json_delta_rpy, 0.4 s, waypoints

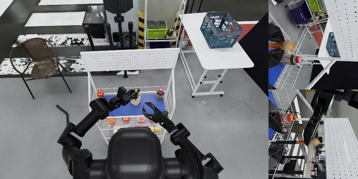R 481 -76 222, 71 71 0, 71 -71 0, 39. L 576 -15 267, 65 -66 -39, -73 -68 -6, 11. Camera -97 -11 1277, 57 1 -82, -2 -100 -2

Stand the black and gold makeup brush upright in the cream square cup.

{"right": {"position": {"x": -9.8, "y": -9.9, "z": -0.5}, "rotation": {"roll": -0.1, "pitch": 0.1, "yaw": -0.1}, "grip": 0.45}, "left": {"position": {"x": 31.3, "y": -1.0, "z": -16.1}, "rotation": {"roll": 0.5, "pitch": -3.0, "yaw": -1.5}, "grip": 0.00}}
